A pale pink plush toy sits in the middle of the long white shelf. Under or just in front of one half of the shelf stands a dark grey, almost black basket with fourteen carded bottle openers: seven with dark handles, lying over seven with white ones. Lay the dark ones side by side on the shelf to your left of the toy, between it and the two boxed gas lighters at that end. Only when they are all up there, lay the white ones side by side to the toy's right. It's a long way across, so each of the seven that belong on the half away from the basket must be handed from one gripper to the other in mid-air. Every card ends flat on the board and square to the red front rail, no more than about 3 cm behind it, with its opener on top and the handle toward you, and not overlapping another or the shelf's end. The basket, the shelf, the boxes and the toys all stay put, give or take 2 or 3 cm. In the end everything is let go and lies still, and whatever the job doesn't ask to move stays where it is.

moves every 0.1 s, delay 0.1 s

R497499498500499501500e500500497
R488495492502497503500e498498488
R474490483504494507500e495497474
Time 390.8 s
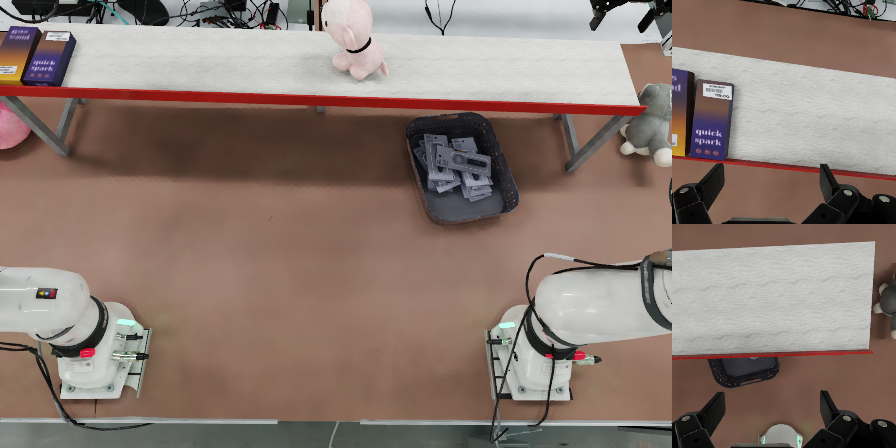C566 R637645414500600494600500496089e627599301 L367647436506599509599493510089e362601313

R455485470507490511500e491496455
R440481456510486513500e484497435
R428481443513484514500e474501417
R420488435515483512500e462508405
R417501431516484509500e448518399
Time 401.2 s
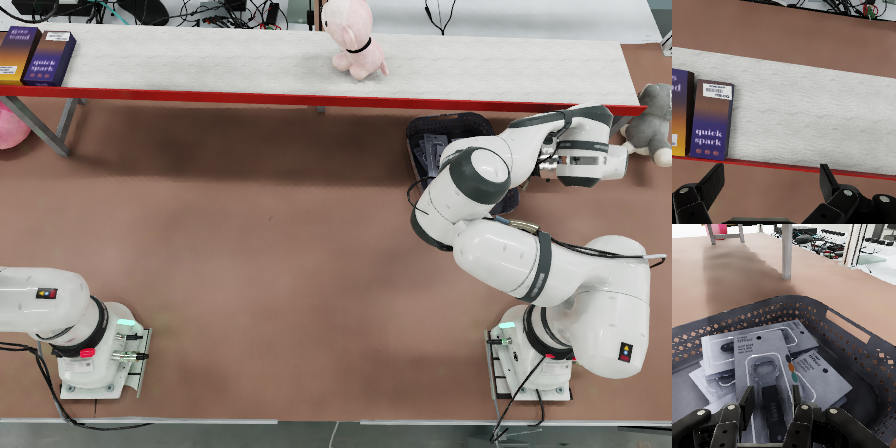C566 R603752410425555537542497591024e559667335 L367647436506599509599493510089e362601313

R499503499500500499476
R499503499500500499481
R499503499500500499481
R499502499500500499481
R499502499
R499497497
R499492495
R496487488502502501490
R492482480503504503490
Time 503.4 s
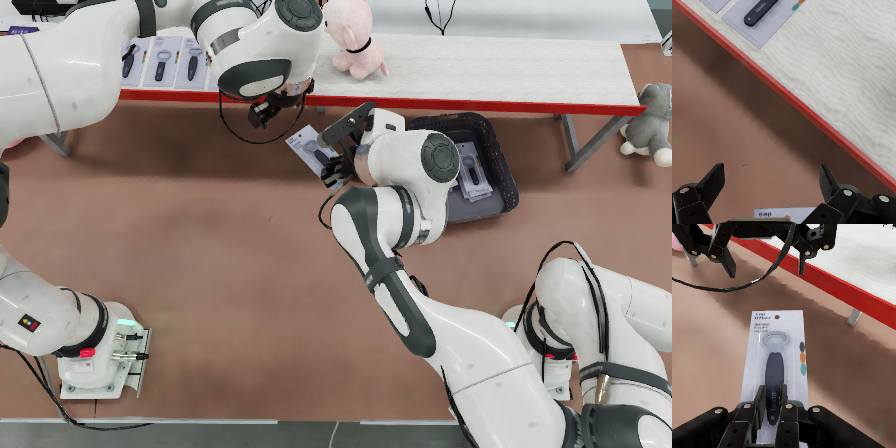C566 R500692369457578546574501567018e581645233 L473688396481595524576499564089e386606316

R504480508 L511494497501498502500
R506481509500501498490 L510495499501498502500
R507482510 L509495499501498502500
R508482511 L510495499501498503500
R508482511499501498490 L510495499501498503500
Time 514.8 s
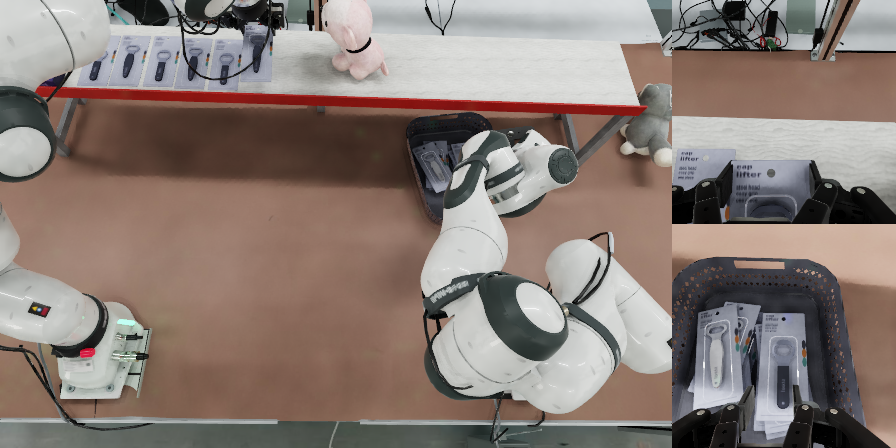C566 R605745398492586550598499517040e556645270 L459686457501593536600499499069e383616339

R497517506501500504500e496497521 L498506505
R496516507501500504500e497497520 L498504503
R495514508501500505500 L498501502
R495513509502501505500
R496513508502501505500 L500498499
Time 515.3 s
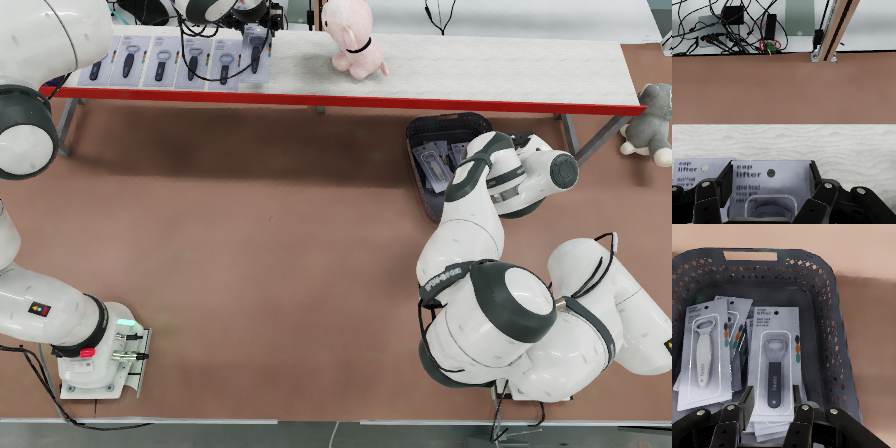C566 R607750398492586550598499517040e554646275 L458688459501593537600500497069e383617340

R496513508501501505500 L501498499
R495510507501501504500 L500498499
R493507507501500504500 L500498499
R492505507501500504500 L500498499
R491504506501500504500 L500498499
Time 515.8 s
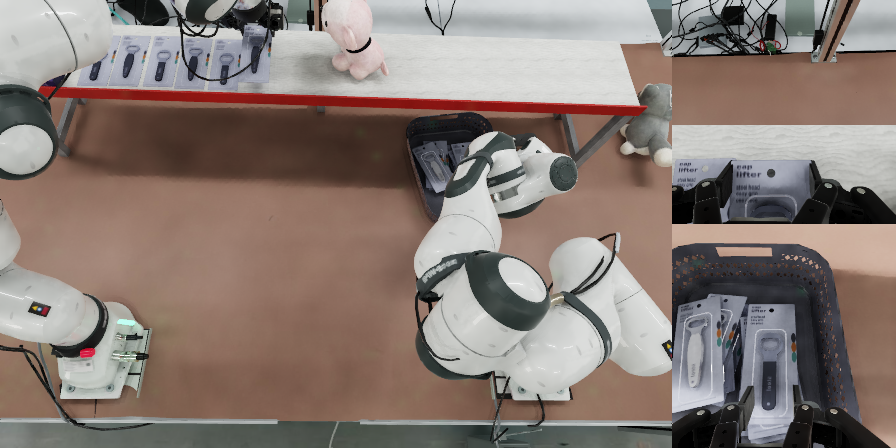C566 R608752398492586550599499517040e553647278 L458688459501593537600500497069e383617340

R492504506501500504500 L500498499
R492504505501500504500 L500498499
R494504505501500504500 L500498499
R496503503 L500498499
R498502502 L500498499
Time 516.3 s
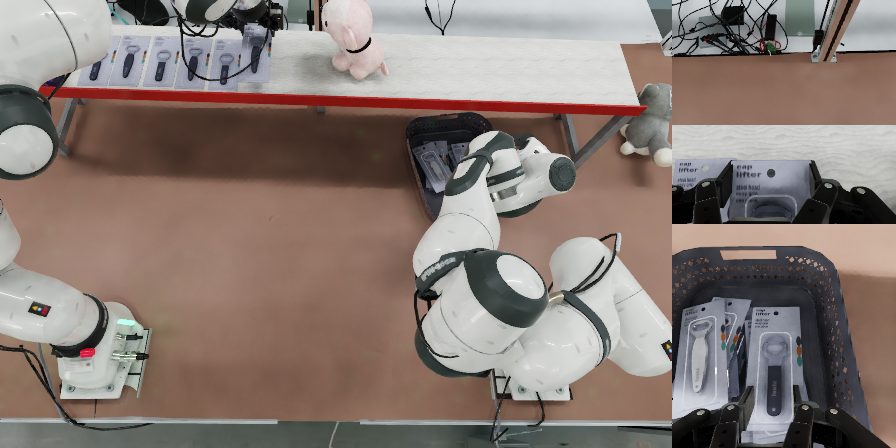C566 R606753400489585551599502517040e553647279 L458688459501593537600500497069e383617340

L500499499
hold
hold
hold
hold
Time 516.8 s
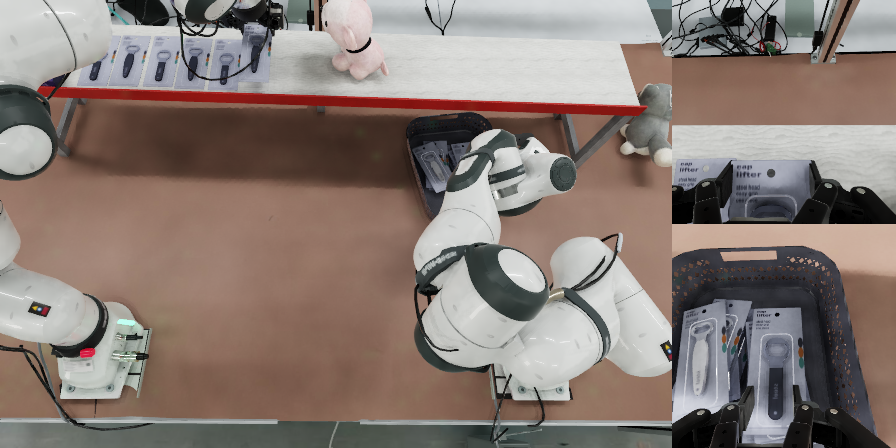C566 R606754400488585551598503517040e553646281 L458688459501593537600500497069e383617340

hold
R500505502499500498500 L499508499501500500490
R499512505498501497500 L498515498502500500490
R500518507498501497500 L498519498
R502522508498501497500 L497521499503500500490
R505516509499502497500 L496515500
R508509508500502497500 L495509501
R508502508501502497500 L495504501
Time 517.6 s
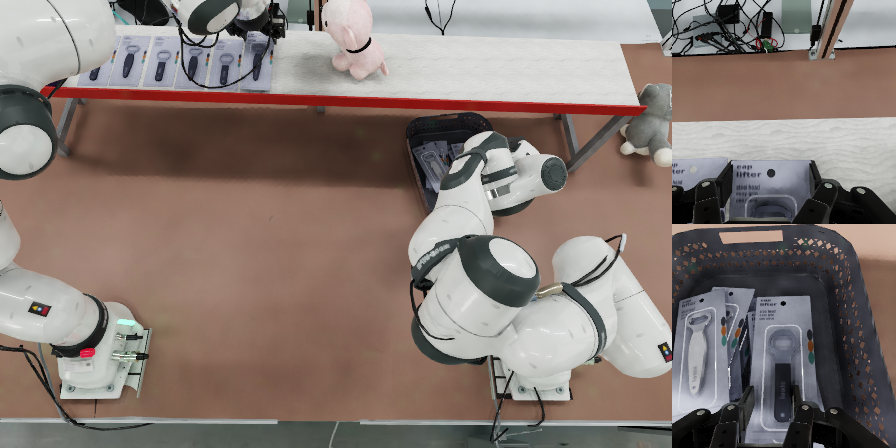C566 R604759401488587548598504517040e552647284 L459694458502592538600500495069e383617340

R508501505501501496500 L495501501
R507501503501501496500 L495501501
R507501503501501496500 L495501501
R506501503501501497460 L496502500
R506501502501501497460e498505500 L497502500
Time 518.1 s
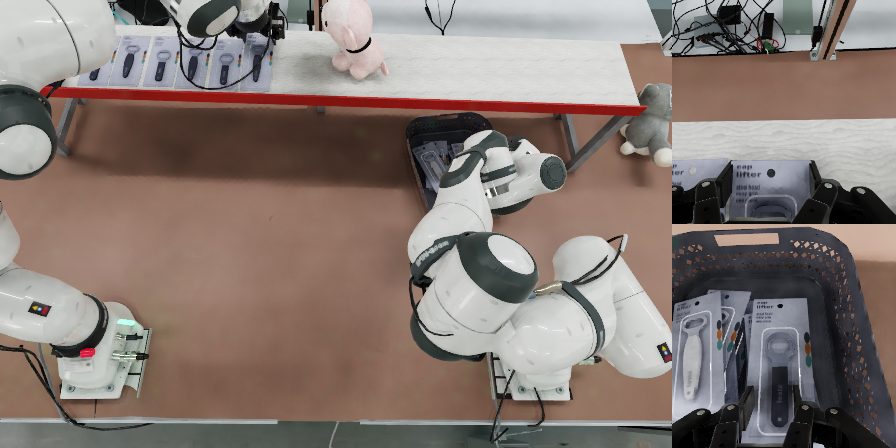C566 R605759401489587549599503517039e552648285 L458694458502592540600500496069e383617339

R505501502500500498461e498503501 L498502499
R502502500500500499477 L499503500
R500502499499500500483 L499503500
R500502499499500500483 L499503500
R499494496500499500483 L499503500500500500514
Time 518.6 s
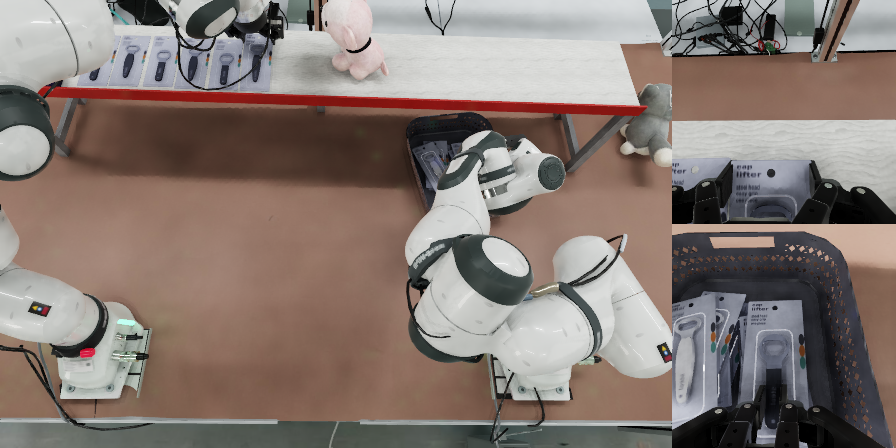C566 R606759402491586550599501516018e551649284 L458694458502592540600500497069e383616339

R499486494500498501490 L499502500500500500510
R489476489500496501490 L499502500500500500510
R480465484500494501490 L499502500500500500508
R478465482500494501490
R469466478499494502490 L502494500
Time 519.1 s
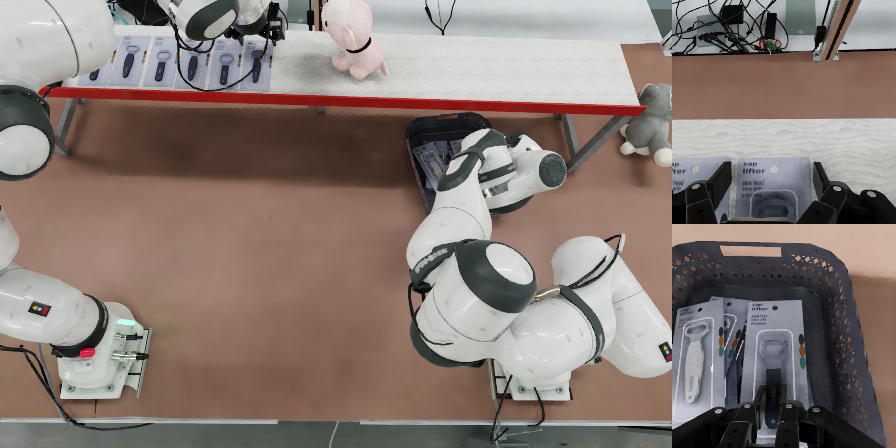C566 R603753403490585551598499521018e553648279 L457695458501592540600500497079e382616339

R465470475498495503490 L501489500
R468474476497496503490 L501488500
R466475477496496503490e532462467 L503484494499498500500
R467475477496496503490e533462470 L505482488498496500500
R465475478496496503490 L508484477497492500500
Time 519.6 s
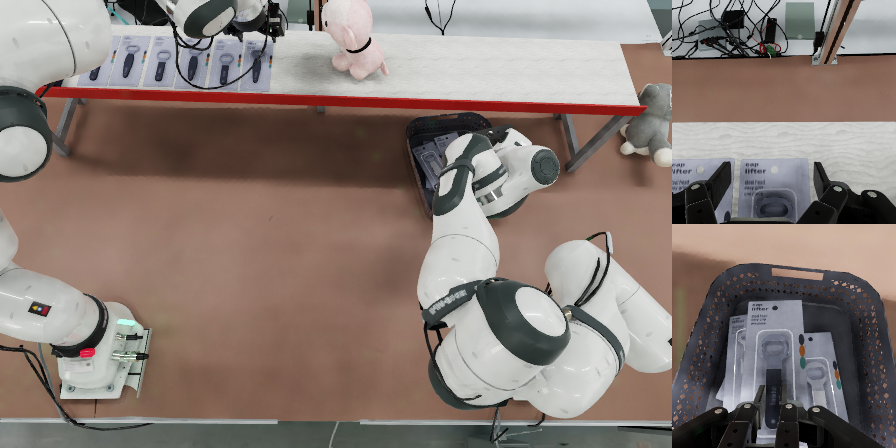C566 R590744399487585551596497529018e558644265 L457692458501591541600499498079e383615337

R464475478496495504490 L512487469496490500500
R463475478496495503490 L514491463495489500500
R464476478496495503490 L514495460495488500500
R464475479496496503490 L512497460494488500510
R464475480497496502490 L510498460494488500510
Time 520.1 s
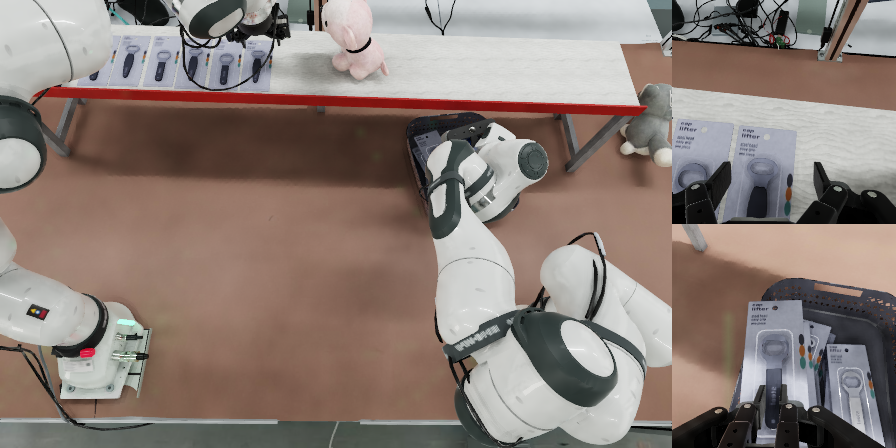C566 R573734393482586548593499537018e567640253 L462688446496592538599499513084e384613332

R463474482497496502490 L510498460494488500510
R463474483497495502490 L510498459495488500500
R464473484498495502490 L511498458494488499500
R465473485498496502490 L512498458494488499500
R465473485497496502490 L512498457494488499500
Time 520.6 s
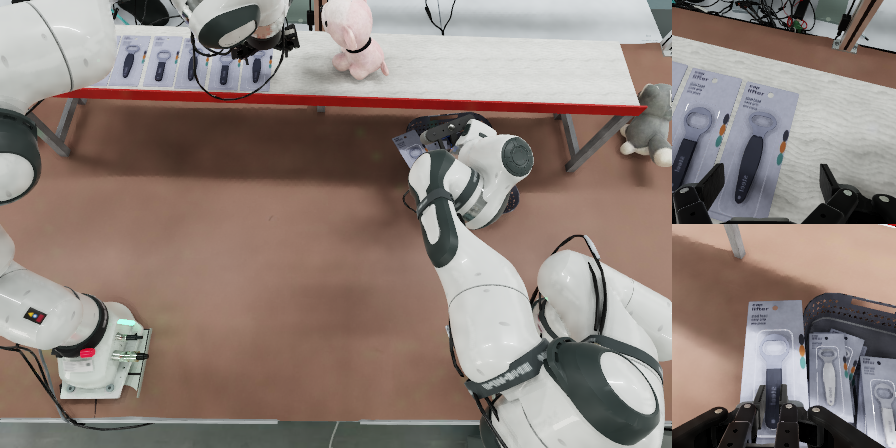C566 R560727389478586547590499544018e573638246 L465687435491593535596500527089e385611329

R466472484497496501490 L513498457494488498500
R466472484497495501490 L513499456493488498500
R466471484497495501490 L513499455493488498500
R466470484498495501490 L513499455493488498500
R466469484498496501490 L513499455493488497500
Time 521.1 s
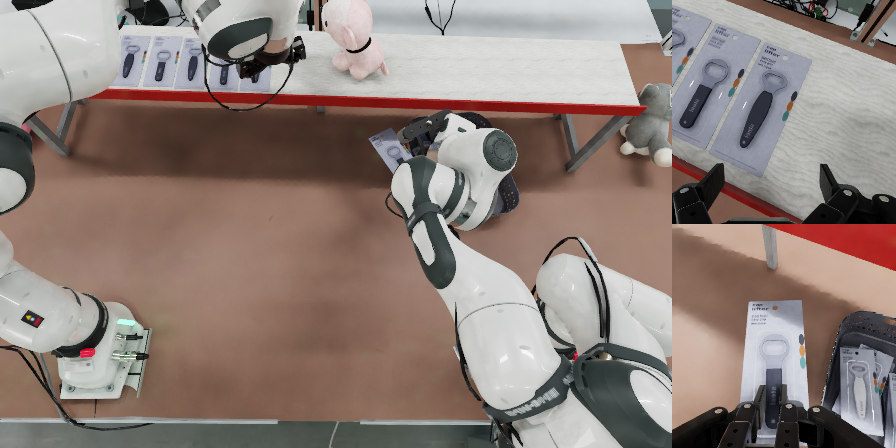C566 R545718384474586544586500551018e578637241 L468687423486594531591500541089e386609325

R478476487 L510499465494492498500
R478475487498498500490 L509499469494493498500
R478474486498497499490 L508499471494493498500
R472470485498497499490 L509500470494493498500
R477472487498497500490 L508500473494494498500
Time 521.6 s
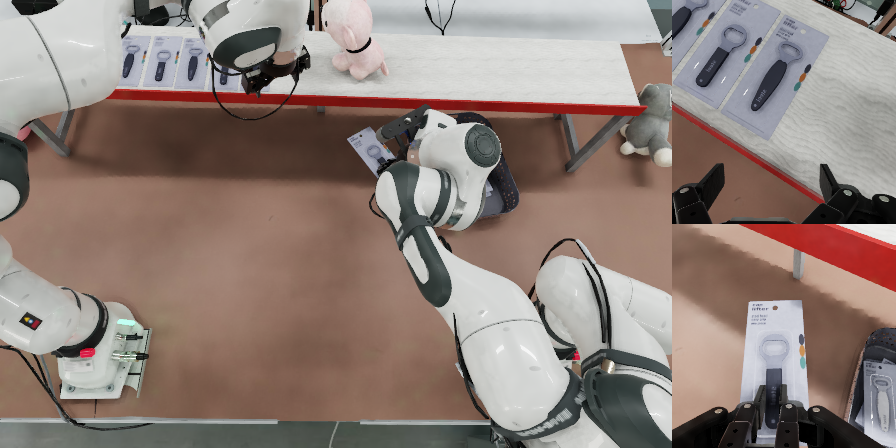C566 R532711380471586543583500556018e580638239 L471687415485595527586499551089e387608322

R476471487499498500490 L509500471494494498500
R476470488499497500490 L509499470494494498500
R473467487499497500490 L509499468494493498500
R479470489 L509498471495495498500
R478469489499498500490 L509498470495495498500
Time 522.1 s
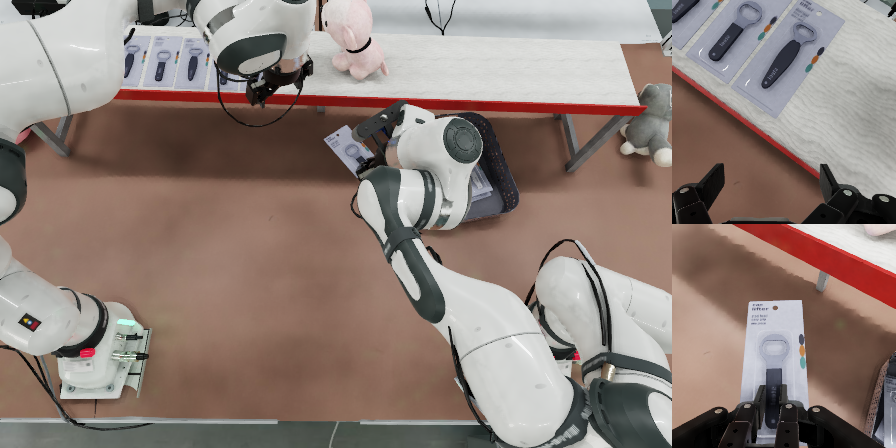C566 R519703376468585541579500561018e581639237 L473687408484596525582499557089e387608321

R477468489499498500490 L509499469494494498500
R475466489499498500490 L509499468494493498500
R480468491 L508499471494494498500
R483469493499499500490 L508498473494495498500
R488472496 L507498475494496498500
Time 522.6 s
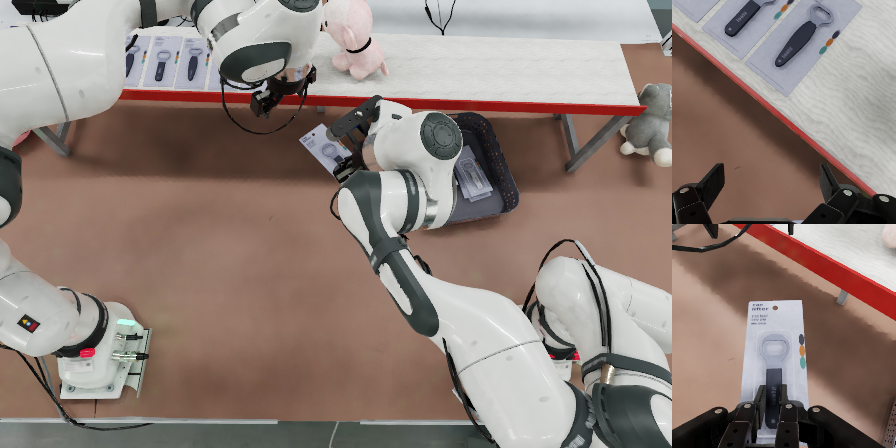C566 R506695371465585540575500566018e581639237 L475687402484596522577498563089e387607319

R491474498499500499490 L506498476495496498500
R494476500 L506498477495497499500
R497478502499501499490 L506498478495497499500
R500479504 L506498479495498499500
R502480505 L506498481495498499500
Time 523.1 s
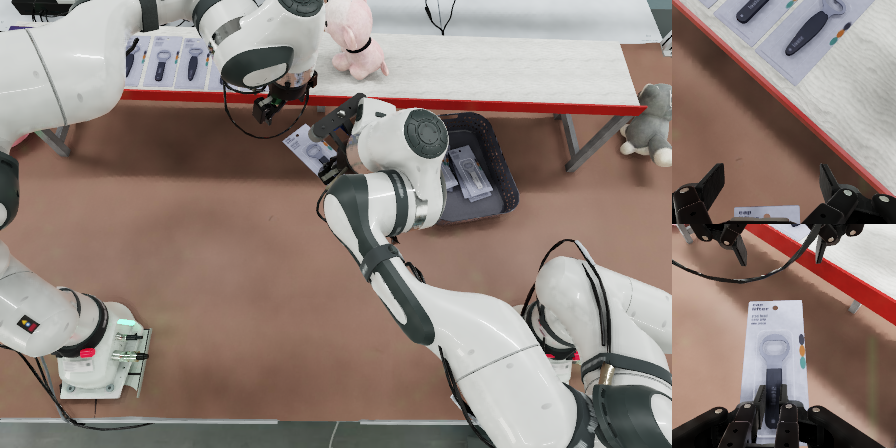C566 R500691368464585539573499569018e581639238 L476687399484596521575498566089e387607318

R503481505499502500490 L505498482495499499500
R503481505 L505498482495499499500
R504481505 L505498482495498499500
R505482505 L505498482495499499500
R507483506 L505498483495499499500
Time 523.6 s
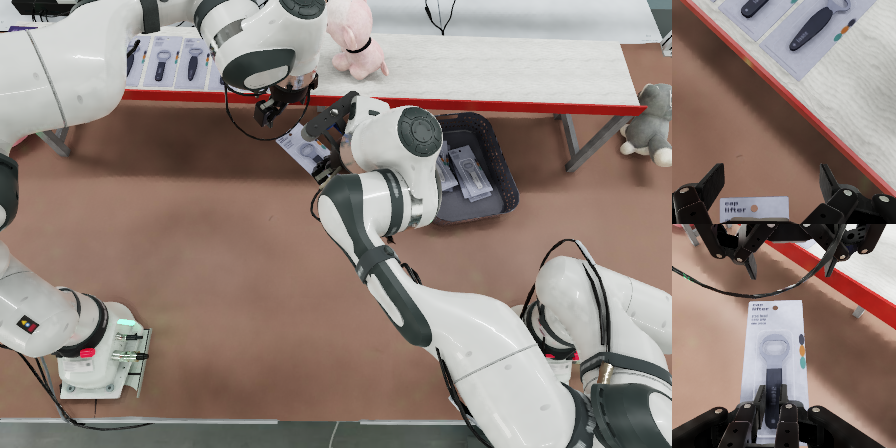C566 R497689367463585539572499569018e580639238 L476687397484596521574498567089e387607318

R509485507499503500490 L504498484495500499500
R511486508499503500490 L504498485495500499500
R511486508499503499490 L504498485495500499500
R511486508499503499490 L504498486495500499500
R509487506 L503497489496500499500
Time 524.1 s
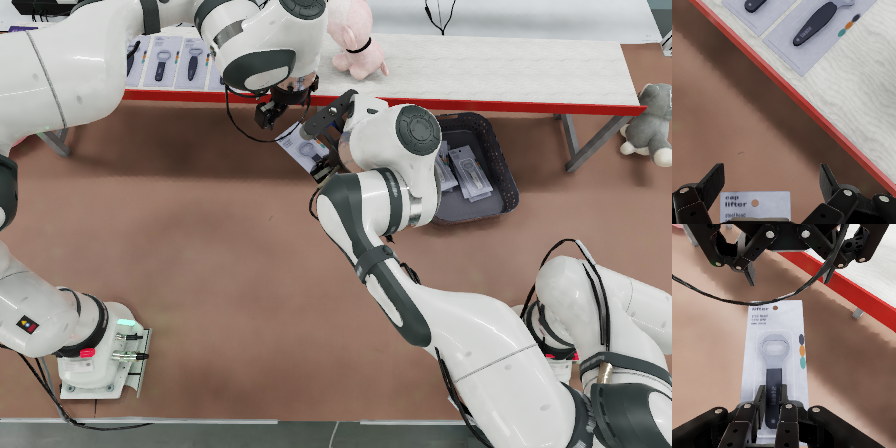C566 R498688368464585539573499569018e580639238 L477688395484597519573499568089e387607318

R506491503 L503497493
R502496501 L502498497
hold
R499502498 L501500502
R499502498 L501500502
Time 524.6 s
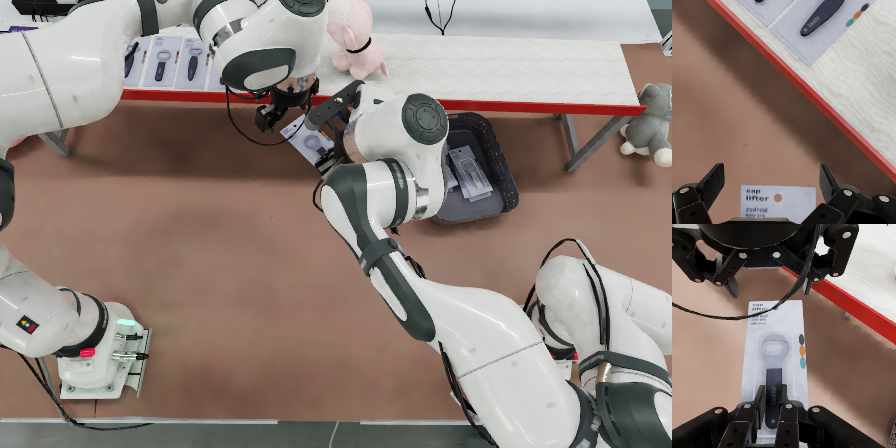C566 R500685369465585540574499567018e580638239 L477687393485597517573500568089e387607317

R499502499 L501500502
R499502499 L501500502
R499502499 L501500502
R499502499 L501500502
L501500502
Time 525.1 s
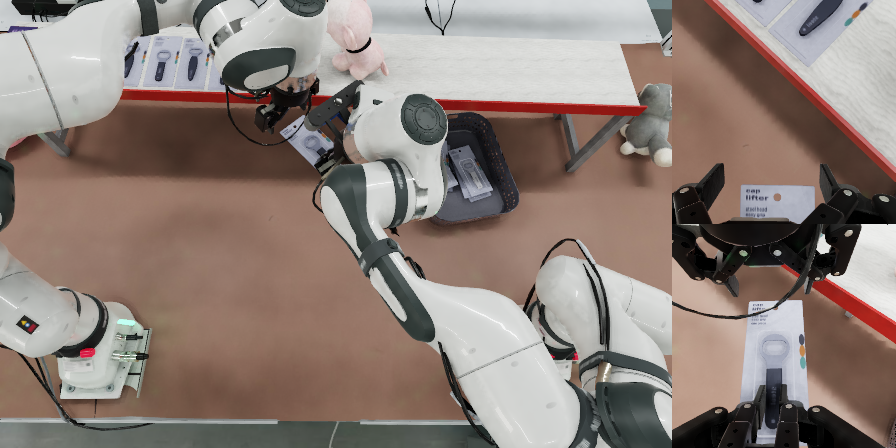C566 R500685369465585539574499567018e580638239 L477687393485597517574500568089e387607317

L501501502
L501501502
L501502502
L501502502
L501502501
L501502501
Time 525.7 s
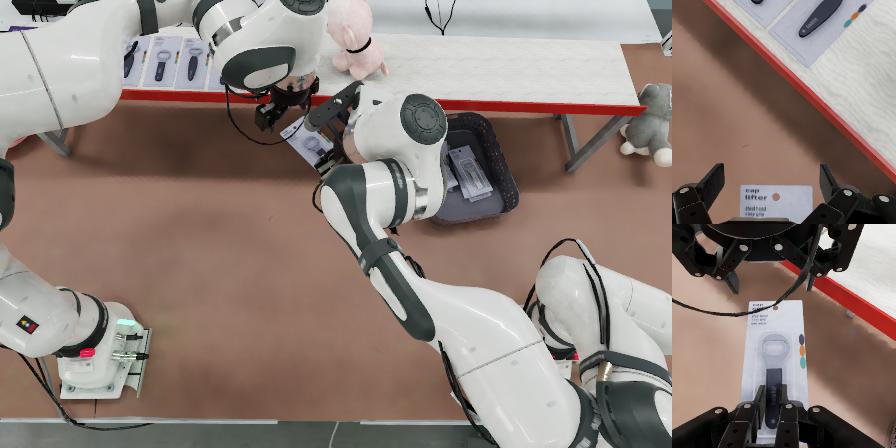C566 R500686369465585539574500567018e580638239 L477687393485597517573500568089e387607317

L502501501
hold
hold
hold
hold
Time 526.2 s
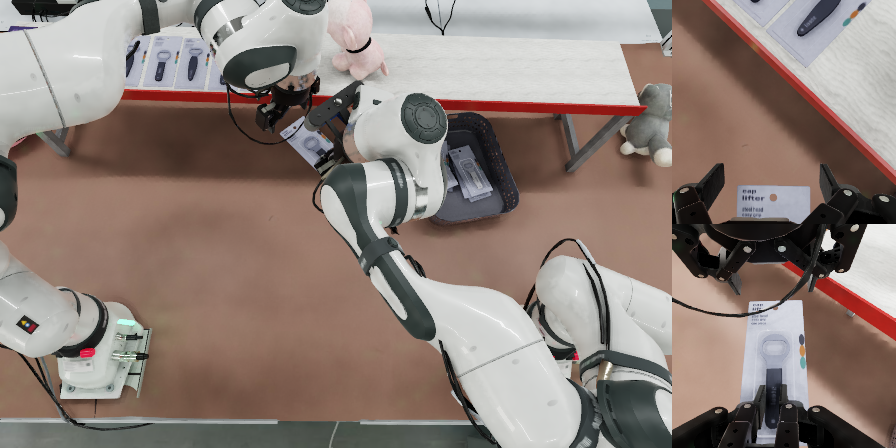C566 R500686369465585539574500567018e580638239 L477687394485598516573500568089e387607318

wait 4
L503506497501500499500
L506512494501500498500
L510514490502500498500
L514516486502500497500
L513513487502500497500
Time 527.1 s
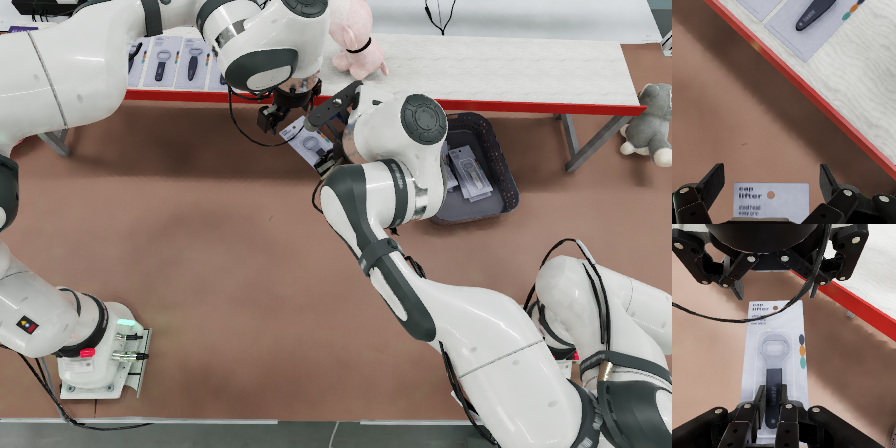C566 R500685369465585539574499568018e580638239 L479689392486598516574500567089e388607318

L510509489502499498500
L506506493503498498500
L505504495503497498500
L503504497503497498500
L502504497502498498500
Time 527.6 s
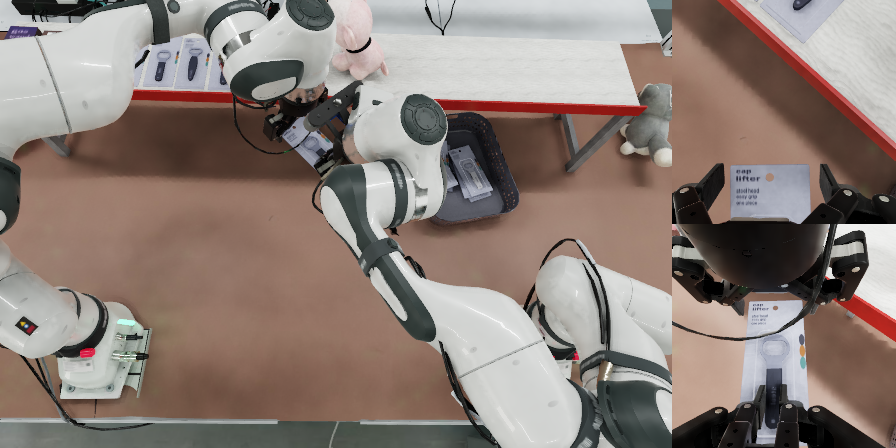C566 R500685369465585539574499568018e580638239 L482690389486598516575500566089e388607318

L502504498502498498500
L502504498502498498500
L502504498502498498500
L502504498502498498500
L500504498502498499500
L499502498
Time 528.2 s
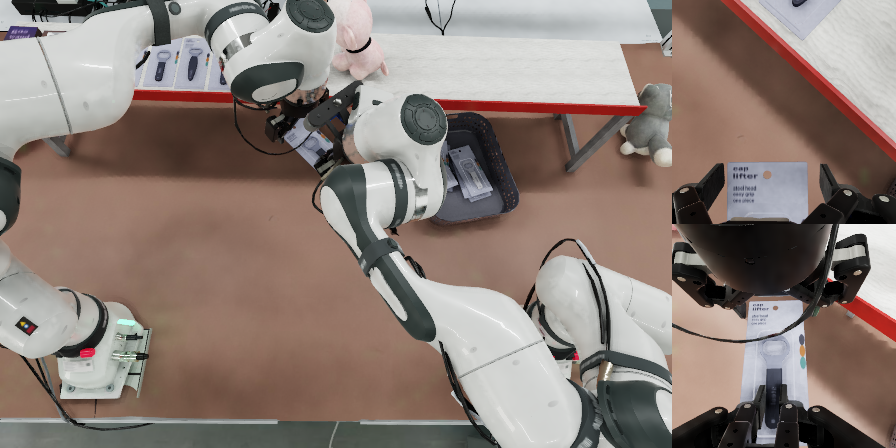C566 R500685369465585539574499568018e580638239 L483691389487598517574498567089e388607317

L498500499502499500460
L497497500502500500460
L496496501502500500460
L496496501501500501460
R499500500500500501523 L496496502501500501460
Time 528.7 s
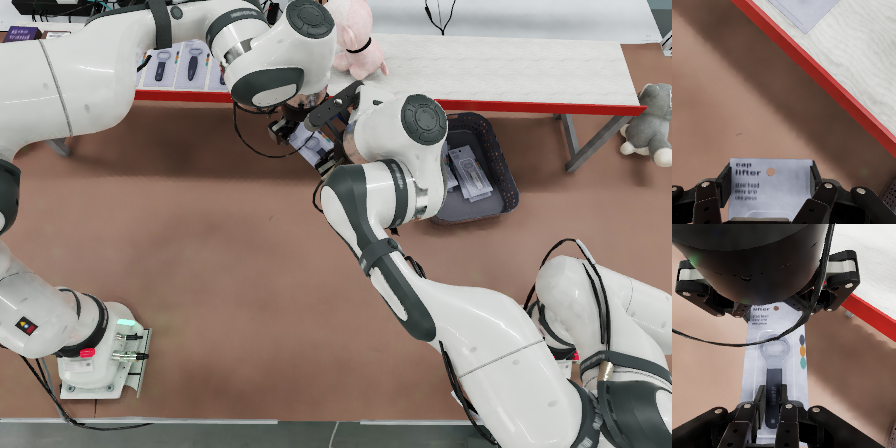C566 R500685369465585539574499568018e580638239 L483692388488598517573497568069e388607317

R499500500500500501523 L497495502501501501460
R500500500500500501523 L497495502501501501460
R500501500500500501514 L497496502
R505498495 L493498506
R510496489 L490499510
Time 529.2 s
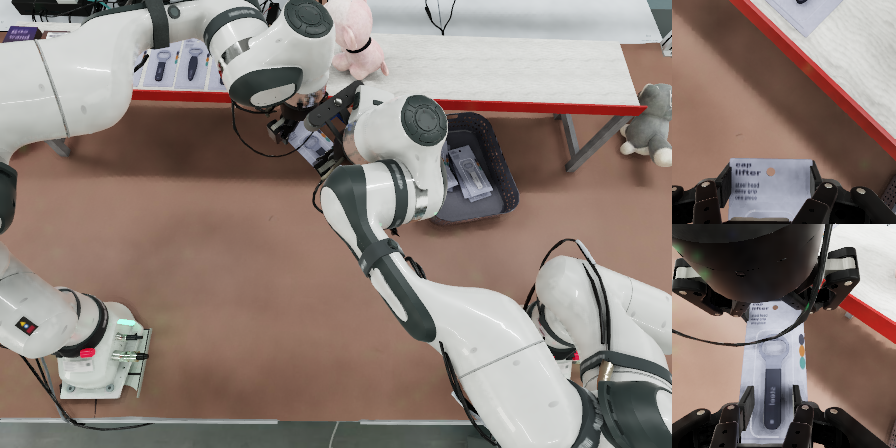C566 R500685369465585540574499567040e582637238 L482691389488598518573497568069e387607317

R520496484 L485499517
R528496479500501501500 L480498522
R535505485502504500500 L481497528500504500490
R540513492503506498500 L483495532500508500490
R541521502505508497500 L489494534500511499490
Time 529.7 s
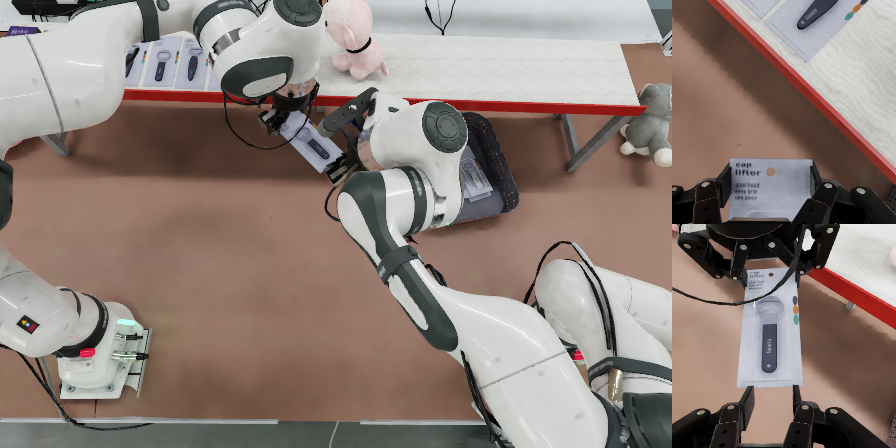C566 R507687365464585538575502566040e586637235 L477689396488597519574496567069e386606317

R541523510506510497500 L493493535500513499490
R539524514507510497500 L497493536500514499490
R536524515507510498500 L500492538500514499490
R533524514507510499500 L503494540499515499490
R532524514507510499500 L505496542499515500490
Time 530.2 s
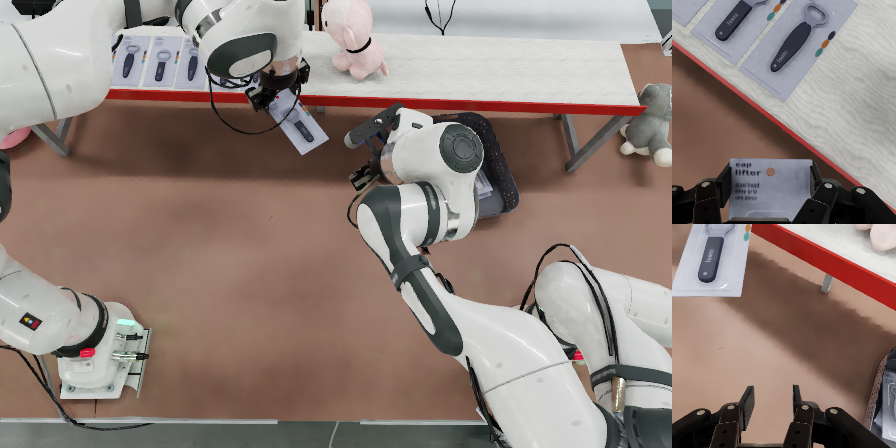C566 R523700369472586544581496558040e588641231 L472685408492597522584495554069e385607319

R532523514507510500500 L507500544498515500490
R532523515506509500500 L509503545498515500490
R533522516506509500500 L510506547498515499490
R533522517506508499500 L511507548498515500490
R533522518506508499500 L511507548498514500490
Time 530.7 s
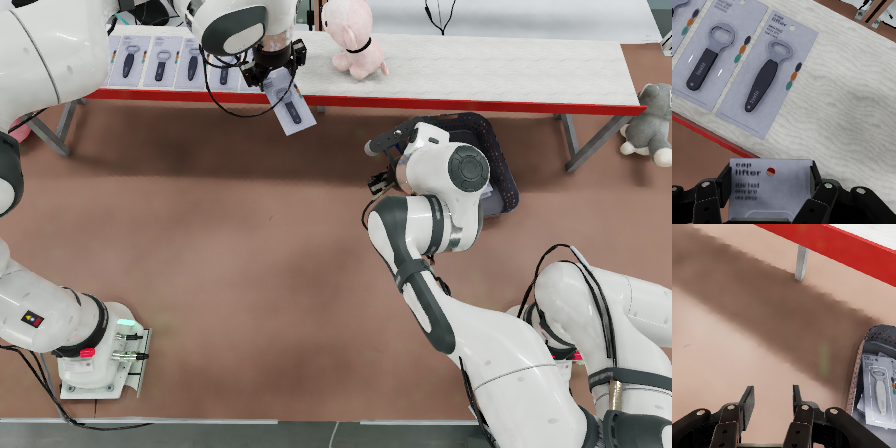C566 R533710372478585548586494550040e586645230 L471684419495597523591495541069e385609324

R533522520506507499500 L512507548499514500490
R534521521505507499500 L513507548499514501490
R534521523505506498500 L513507548499514501490
R534520523504506498500 L513507548499514502490
R534521523504505498500 L513508547498514502490
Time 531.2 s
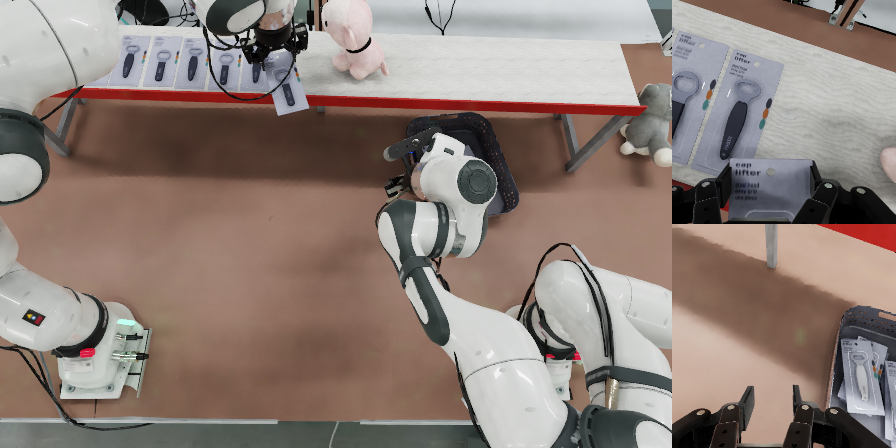C566 R546721377484584551590491543040e583647231 L472684433498597524597495526069e388614332

R534521523503505498500 L512508547498514503490
R534521523503504498500 L511509546498514503490
R533521523502504499500 L511510547499514503490
R533522523501504499500 L511512546499513503490
R533522522500503499500 L511516545502513503490
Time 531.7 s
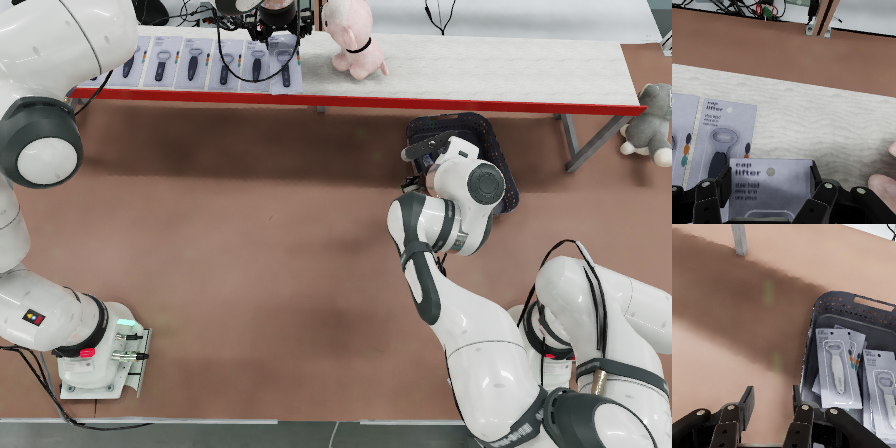C566 R559730383489584553592489537040e576649235 L474683447500597526600498509069e392622341

R533523522499503499500 L512521543504513503490
R533523522498502499500 L511520531503510502490
R533524521496502499500 L510516521502507501490
R532525521495501499500 L508511513501504501490
R529525520493501500500 L506508510501503501490
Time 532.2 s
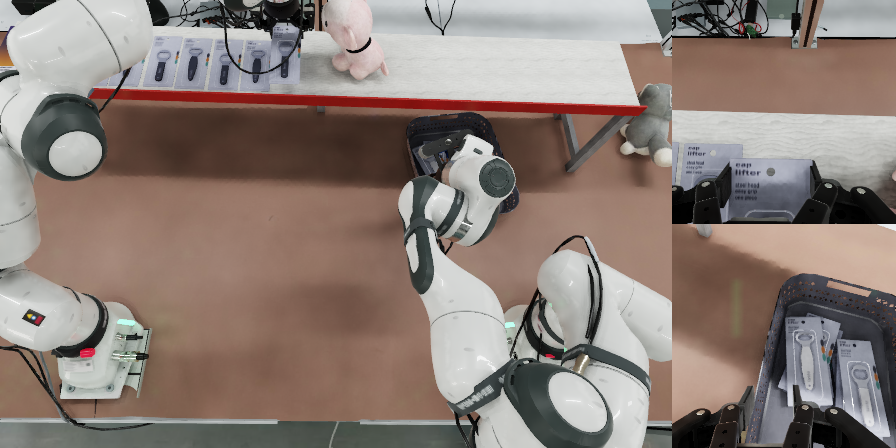C566 R575740390496587550593485534040e566650246 L476687456501596529600499499069e395629347

R516518516495500502500 L505507509
R511517517495500502500 L505508509
R506516517495499503500 L504508509
R506517516495498502500 L504505508
R503514514496498503500 L503502506
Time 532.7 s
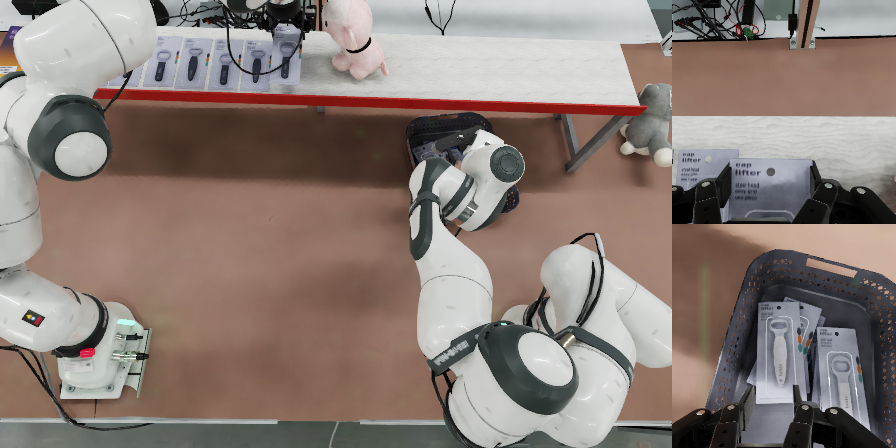C566 R582745394498590545593486534040e560650255 L477689457501596529600500497069e396630348

R499513514497499503500 L501498503
R495513513498499503500 L499496500
R493513512498499503500 L498496498
R493513511498498503500 L497498497
R494512511499498503500 L497499496
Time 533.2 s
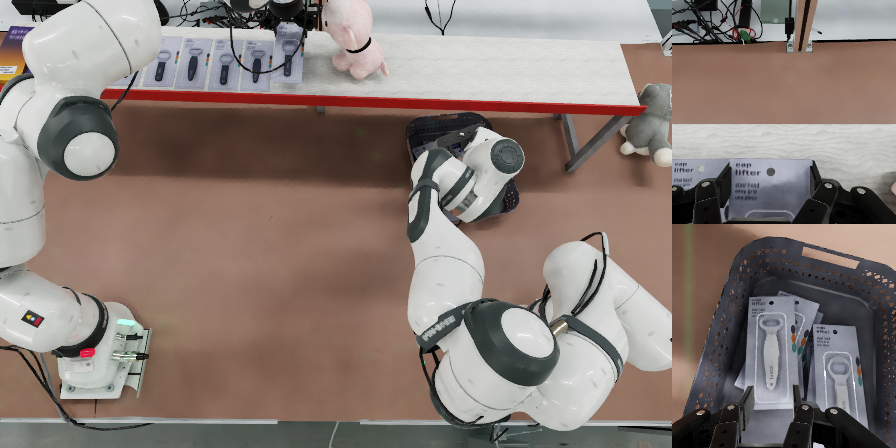C566 R584750396498591542593486534040e556651262 L478689459502595530600499497069e397632349

R495511511499499503500 L497500496
R495510511499499503500 L497500496
R495509511499499503500 L497500497
R495506510499499503500 L498499497
R495504509500499503500 L498499498
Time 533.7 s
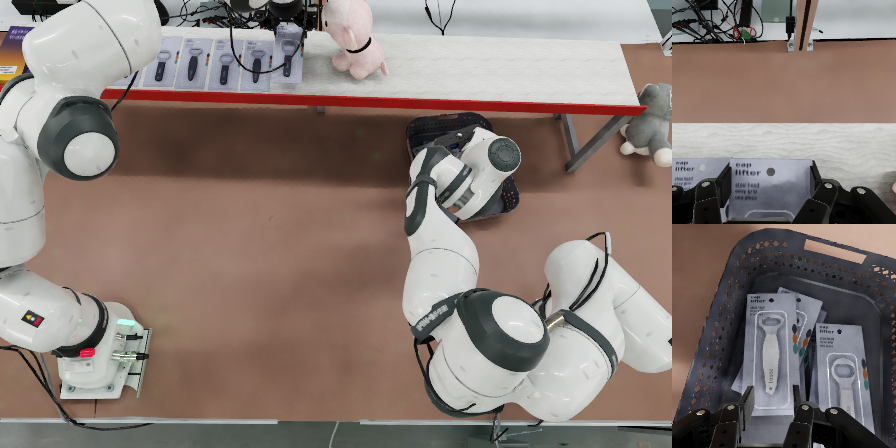C566 R584753398498592540593487535040e555652265 L478689458501596529600500497069e397632349

R495503508500499503500e494510506 L498499498
R495503507500499503500 L499499498
R495502506 L499500498
R496502507 L499500498
R498501507 L499501498
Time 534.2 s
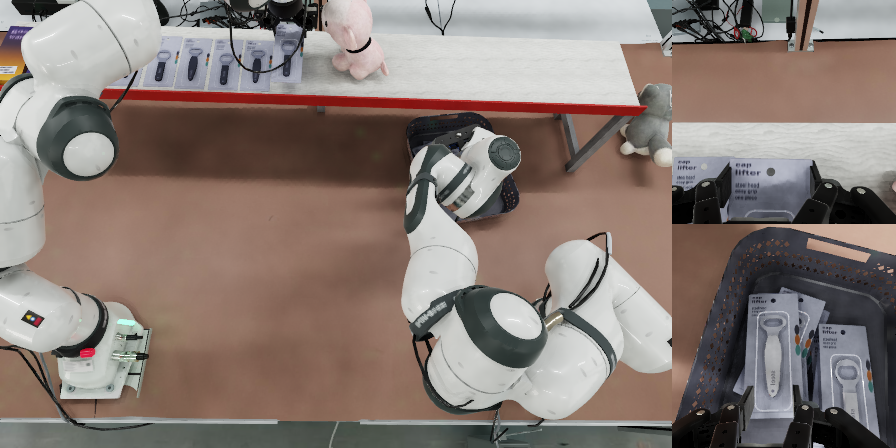C566 R582753398495592540593489535040e554652266 L477688458501596529600500497069e397632349

R500500507
R501500505
R501500503
hold
hold
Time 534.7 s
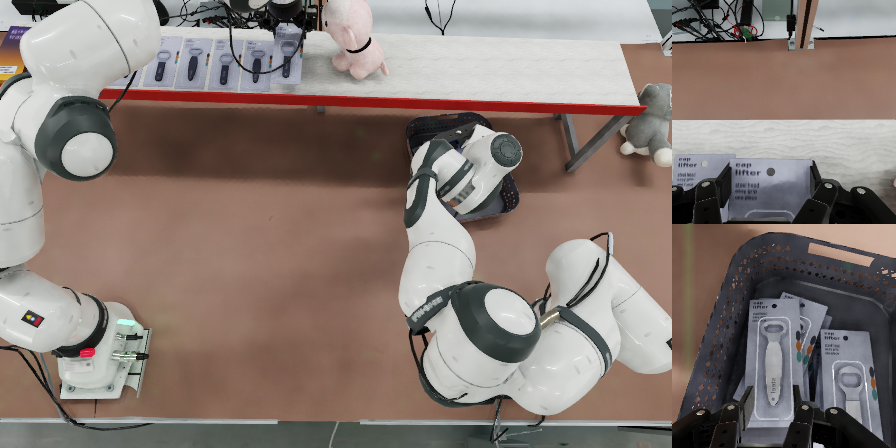C566 R582753400494591540593490536040e553653268 L477689457501596529600500497069e397632348

hold
R500500498
R499499498
R498499497
R498499497
R499499498
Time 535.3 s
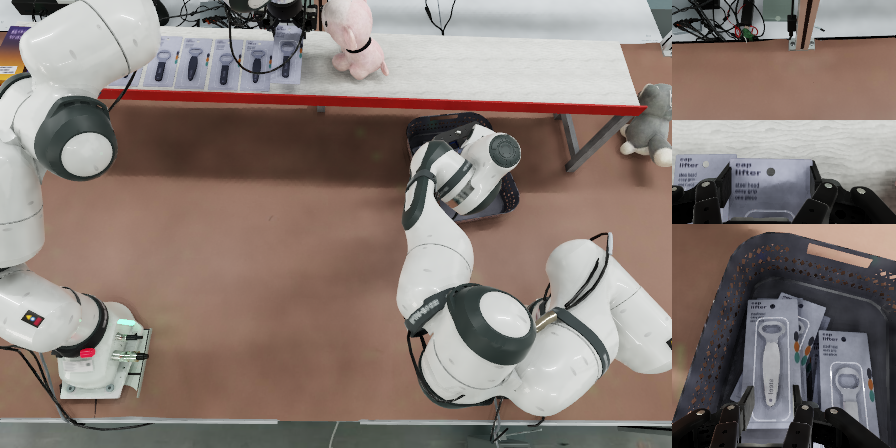C566 R582754400495591540593489536040e553655268 L477689458500596529600500497069e397631348

R500499498
R501499498
R501499499
R501499499
R499505504501500501500 L501507499501499500490
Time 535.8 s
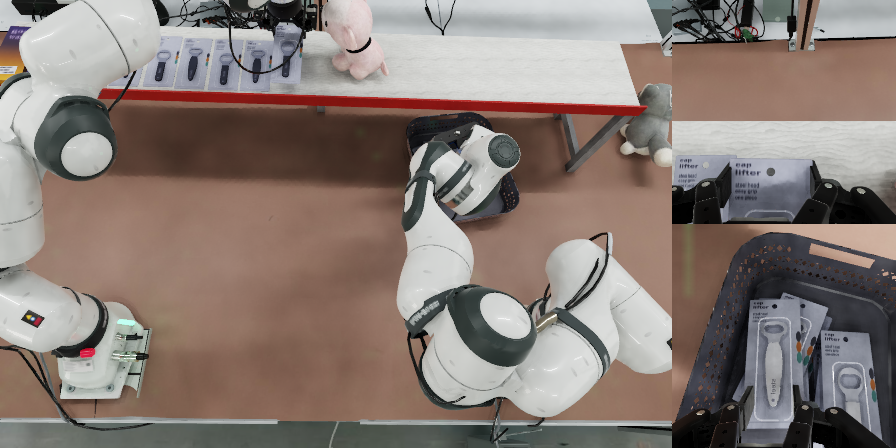C566 R582754400495591540593489536040e553655267 L477689458501596529600500497069e397631348

R498510508502500502500 L501513498
R498518510 L500516497502499500490
R500524511 L498517497
R502520512501498498500 L496511498
R503513513502498497500 L495505499
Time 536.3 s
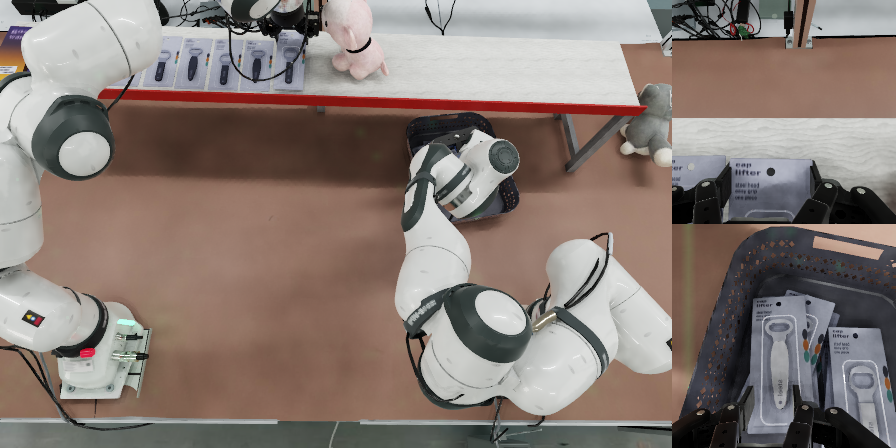C566 R581759400492591541594493534040e552656268 L478695457502595530600499497069e396630348

R503506513502497497500 L496500500
R502503512502497498500 L496498500
R501502510502497498500 L497499501
R501502510501497498500 L498500501
R502502509501498498460
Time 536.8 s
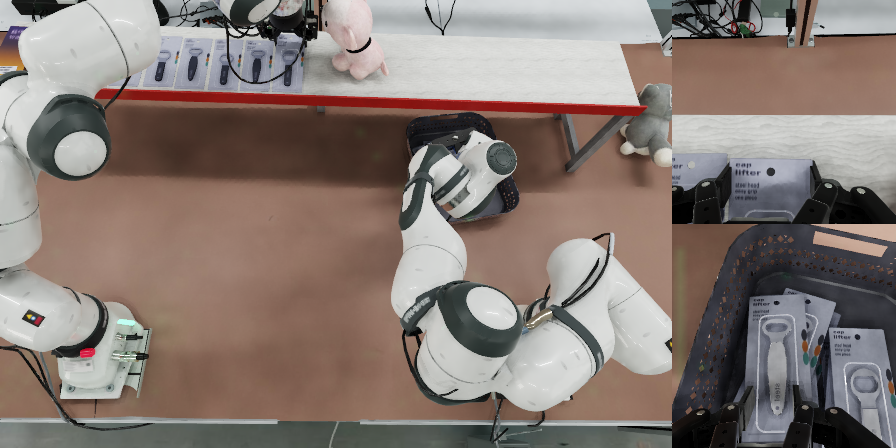C566 R581759402492591542593492535040e551658270 L477695457501595531600500498069e395629347

R502502507501499499460
R501502504500500499461 L500501501
R500503499500500499477 L500502501
R500503497499500499483 L500502500
R501503496499500499483 L500502500
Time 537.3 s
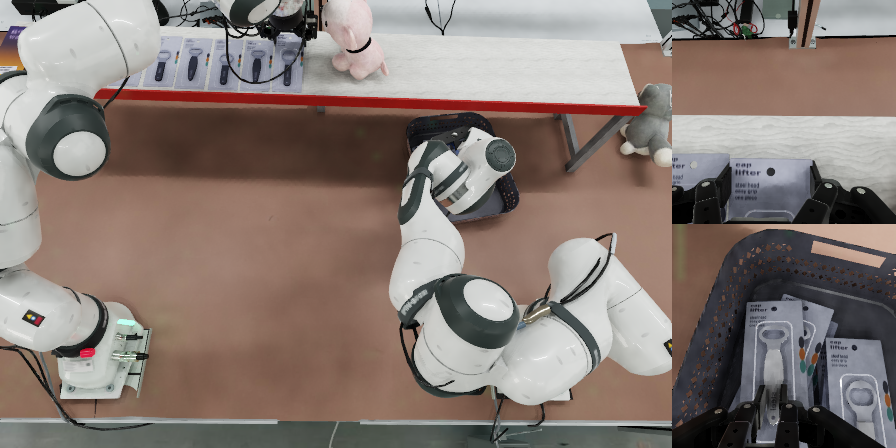C566 R581759404493590543593491536018e550658272 L477694457501595531600500498069e395629347

R502496492501500500483 L500502500500500500514
R503490488503501501490 L500502500500500500510
R510479480504501502490 L500502500500500500510
R517468473504502503490 L500501500500500500507
R515470474503501503490
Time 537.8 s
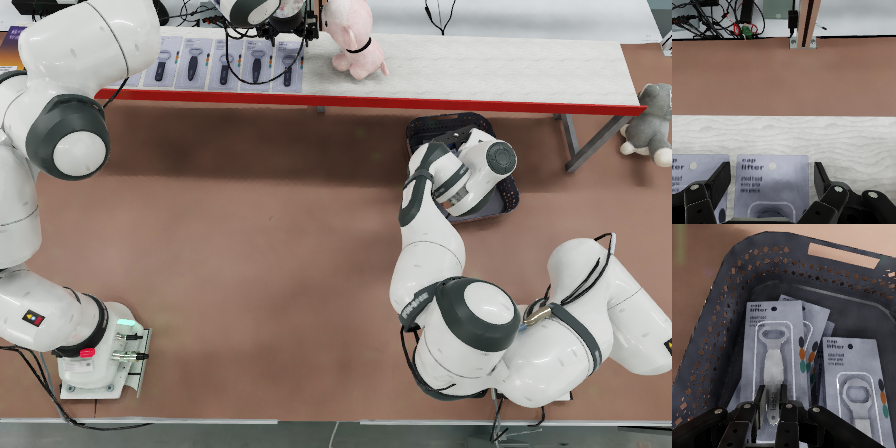C566 R584756402494589546593489534018e552657268 L477695457501595531600500498079e395629347

R518465474500501503490 L501495500
R520464474496501503490 L502492500
R525462473492501503490 L502489500
R520472474491502505490 L502490500
R521474473489503506490 L500487498
